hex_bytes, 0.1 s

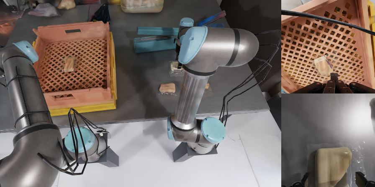R 243 909 734, -1 99 -17, -1 -17 -99, 87. L -545 594 508, 13 87 48, -97 0 25, 0. Camera 942, -2 88 48, 100 2 0

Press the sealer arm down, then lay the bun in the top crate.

7FD8048078028037F3202800800800800800800FE9
